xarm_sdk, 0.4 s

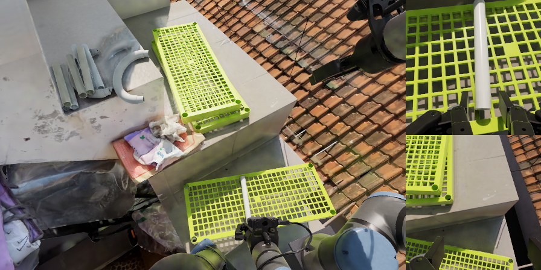R 375 -364 534, 48 1 -88, 0 -100 -1, 88. L 187 -144 98, 60 -18 -78, -31 -95 -2, 36. Camera 98 57 911, 51 -18 -84, -35 -94 -1
right.set_servo_cartesian([375.5, -364.4, 534.5, -179.0, -28.4, -0.6])
right.set_gripper_position(850)
left.set_servo_cartesian([187.3, -144.1, 97.6, -178.6, -38.6, -18.9])
left.set_gripper_position(350)

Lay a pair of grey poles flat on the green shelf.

left.set_servo_cartesian([187.3, -143.4, 116.3, -178.6, -38.7, -19.0])
left.set_gripper_position(349)
